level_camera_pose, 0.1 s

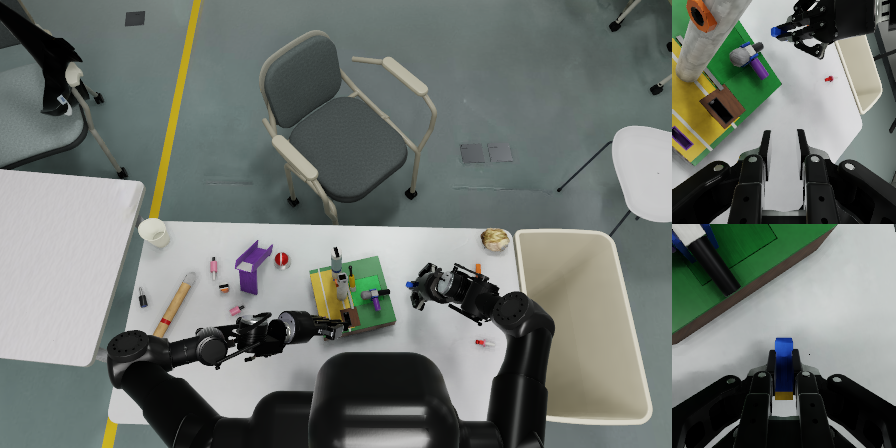R 221 1305 385, -23 93 28, 37 -18 91, 16. L 8 1172 246, 73 66 17, 66 -63 -42, 24. Camera 1372, 0 91 41, 100 0 0
R555826346477593528537482591016 L502793311573566517566437458024

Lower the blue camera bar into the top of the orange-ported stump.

R556825345475592529528479593000 L510792310574565513562440449024
